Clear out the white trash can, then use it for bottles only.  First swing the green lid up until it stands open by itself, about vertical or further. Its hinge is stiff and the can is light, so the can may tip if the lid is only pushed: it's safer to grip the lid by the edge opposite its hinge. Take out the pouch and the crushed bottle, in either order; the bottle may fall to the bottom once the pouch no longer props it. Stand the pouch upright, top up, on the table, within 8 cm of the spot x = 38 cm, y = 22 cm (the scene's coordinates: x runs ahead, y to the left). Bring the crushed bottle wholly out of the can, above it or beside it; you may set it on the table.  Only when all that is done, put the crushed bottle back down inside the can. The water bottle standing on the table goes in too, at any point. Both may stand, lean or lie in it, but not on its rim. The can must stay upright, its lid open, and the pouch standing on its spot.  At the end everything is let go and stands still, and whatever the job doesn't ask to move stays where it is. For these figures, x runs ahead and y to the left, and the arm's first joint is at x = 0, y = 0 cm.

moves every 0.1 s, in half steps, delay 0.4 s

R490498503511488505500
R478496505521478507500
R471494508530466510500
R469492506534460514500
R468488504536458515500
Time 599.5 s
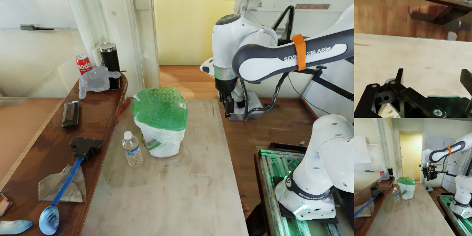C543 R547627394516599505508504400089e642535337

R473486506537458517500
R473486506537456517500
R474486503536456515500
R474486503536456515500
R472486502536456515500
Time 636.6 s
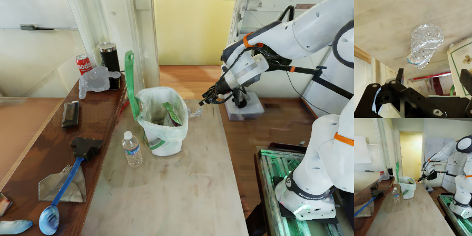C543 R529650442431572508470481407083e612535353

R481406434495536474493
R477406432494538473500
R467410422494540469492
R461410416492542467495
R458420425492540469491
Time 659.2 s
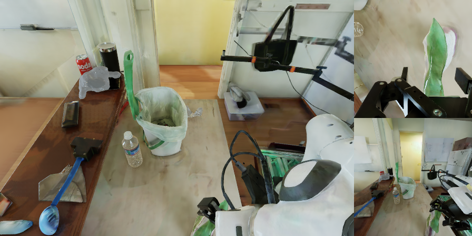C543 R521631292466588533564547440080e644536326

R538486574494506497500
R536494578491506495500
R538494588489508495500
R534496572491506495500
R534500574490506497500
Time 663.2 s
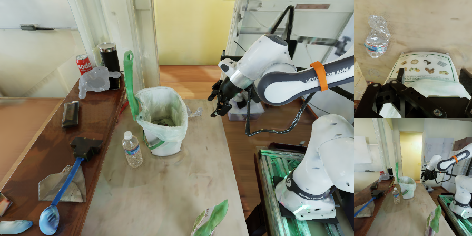C543 R533633406456589512502514401086e658541341

R486546577490510501500
R486546578490510501500
R485548585488512502500
R487544572490510501500
R487540568492508501500
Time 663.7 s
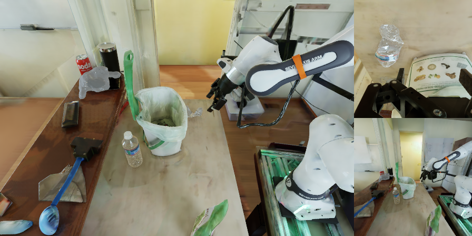C543 R533639417453588509494506400086e650539349

R487536558494506501500
R489532552496506499500
R490528548496504499500
R491524541498504498500
R491520536
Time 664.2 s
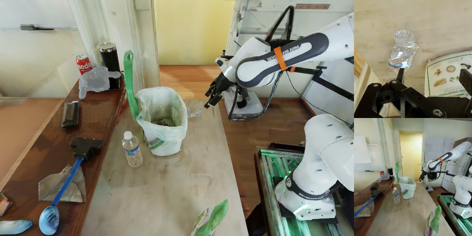C543 R532645430450587505484497401086e642538357

R492518529500502498500
R491516527
R493514527500500500500
R493514527500500500500e476502519
R495512521
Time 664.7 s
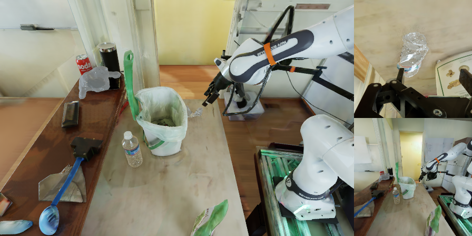C543 R531648435450586505480494402086e638538362

R494508515
R493506509
R493504507
R493504507
R493504507
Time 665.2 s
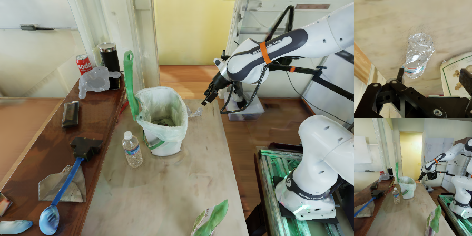C543 R531650438450586504478492403086e636538364

R495504507
R495504507
R495504507
R495504507
R495504507
R495504507
R495504507
R497502504
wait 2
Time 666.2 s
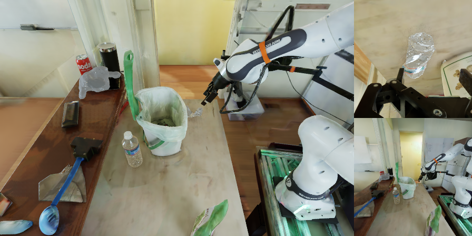C543 R530650439449586504479492403086e635538364

hold
hold
hold
R498528502502502516500
R495558505504504532500
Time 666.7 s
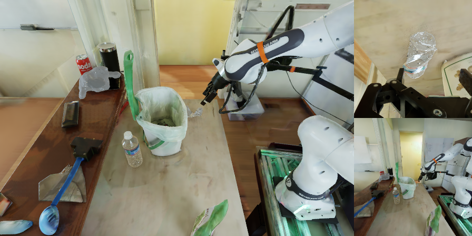C543 R530650440450586505479494402086e635540368

R492584499506506546500
R488596483501504552500
R482574472496500547500
R464560470493496537500
R451540480494496529500
R448526491496496519500
R449520497500496512500
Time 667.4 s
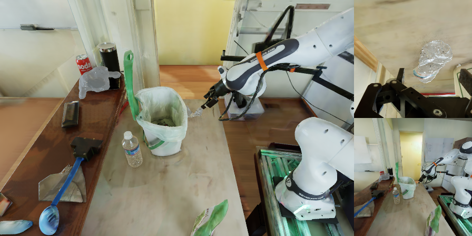C543 R532664443436576513476496403086e641548380

R456514504501498510500
R465512507501498508500
R471508506501498508500
R474508505501498508500
R474508505501498508500
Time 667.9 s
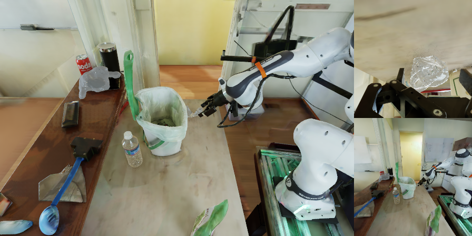C543 R527671440431572510477491403086e647559392

R474508505501498508500
R476506503501498508500
R476502503501498508500
R480498503503498508460
R482496504503498508460
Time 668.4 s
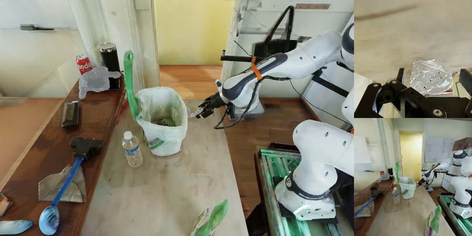C543 R525674441431572510477491403086e645562395

R482494504503498506460
R484494504501498506460
R484492504501498506460
R486494502501498506460
R486494502501498506460
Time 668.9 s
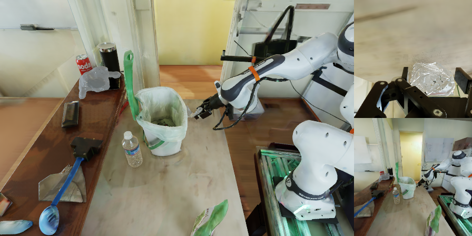C543 R524675441431571510477491403066e644563397

R486494500501498506460
R486494500501498506490
R486494500501498506490
R486494500501498506490
R486494500501498506490
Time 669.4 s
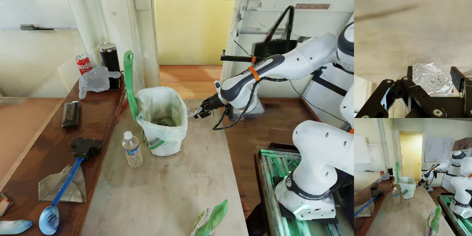C543 R524675441431571511477492403062e644564397

R486494502501498506490
R490496503
R494496503
R496496503
R498496502
R498496502
hold
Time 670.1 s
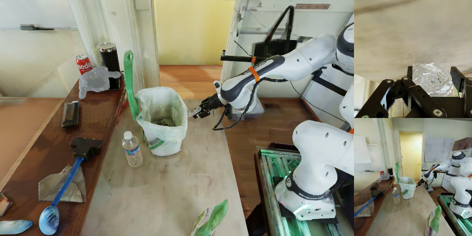C543 R522675441429570510478492403062e645565398

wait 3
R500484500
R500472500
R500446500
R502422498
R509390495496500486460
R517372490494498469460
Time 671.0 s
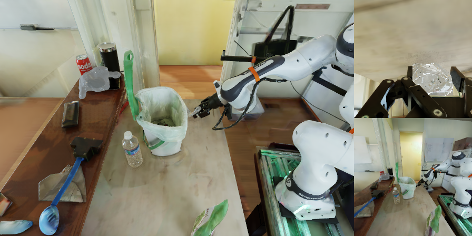C543 R521674442428569510478492403060e646563396

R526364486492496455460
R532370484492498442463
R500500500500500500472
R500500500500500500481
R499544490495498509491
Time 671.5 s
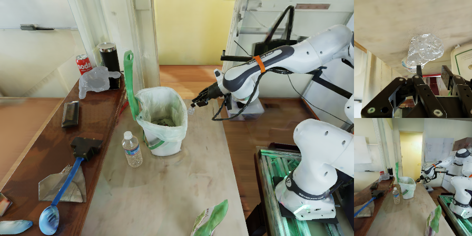C543 R519648444429569509480492402023e645554386

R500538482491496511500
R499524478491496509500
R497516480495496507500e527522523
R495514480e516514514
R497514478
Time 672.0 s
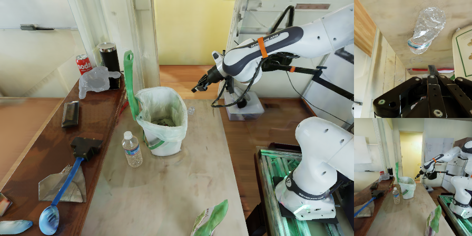C543 R519642447431572511480495402000e641545375

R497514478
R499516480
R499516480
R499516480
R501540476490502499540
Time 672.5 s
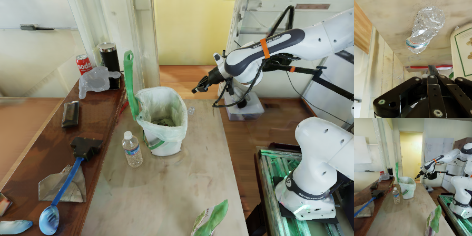C543 R519642447429570510480494402000e644547378

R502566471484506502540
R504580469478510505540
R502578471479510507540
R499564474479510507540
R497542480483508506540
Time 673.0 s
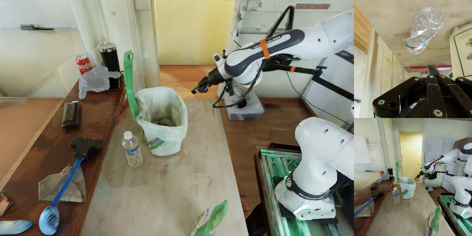C543 R519645446430570509480493402010e645549380

R496532484487506506540
R498526488489506506540
R498526488488506504535
R498526488490506503527
R499524490490506503519
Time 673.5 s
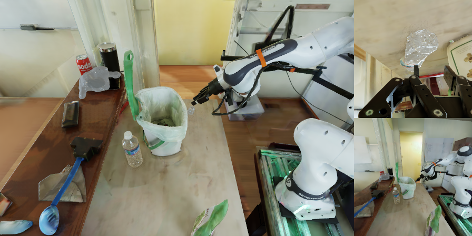C543 R519656443428569505476482404057e646554387

R501524490492506503510
R501524490492506501500
R501520492492504501500
R501514492494504501500
R501506496
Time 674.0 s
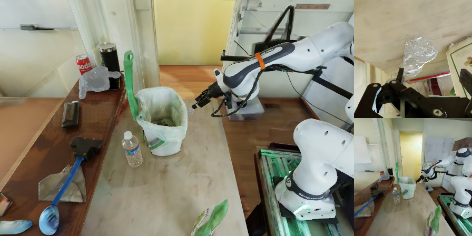C543 R519660442427568504474478406089e647557390

R499502496
R501502496
R501502496
R501502496
R501502496
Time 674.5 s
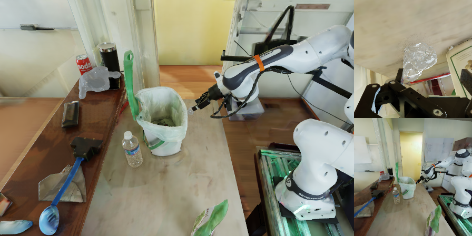C543 R519662441426568503474476407089e647559392

R501502496
R501502496
hold
hold
hold
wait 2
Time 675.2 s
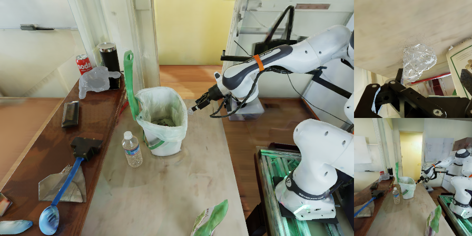C543 R519663441426568503472474407089e647559392

hold
hold
hold
hold
hold
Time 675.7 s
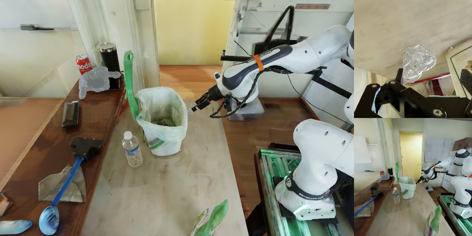C543 R519663441426568504473475407089e647559392

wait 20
R491506507502500498500
R484514516
R477520523505502493500
R472526532507502491500
R466536531507504493500
R465540529505504493500
R469538524503504496500
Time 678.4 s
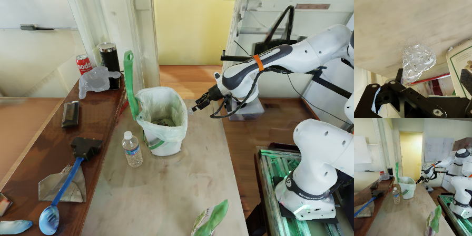C543 R519663441427568504473475407089e645559392

R473536522
R475530522
R476528519
R476524519
R476524517
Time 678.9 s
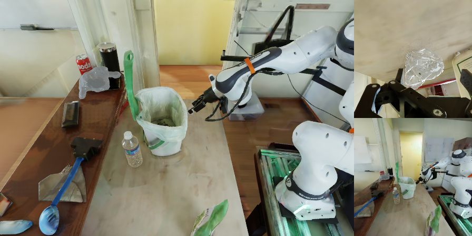C543 R514669442430571505472479406089e639560396

R476524517
R476524517
R478522517
R478520517
R482516516
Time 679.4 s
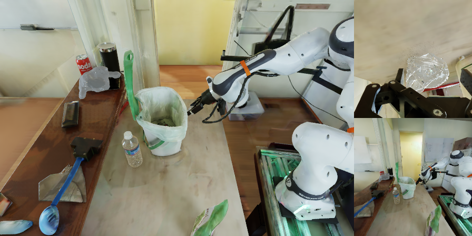C543 R513672443430571505472479406089e636562398

R484514516
R486512516
R486512516
R486512516
R488510514
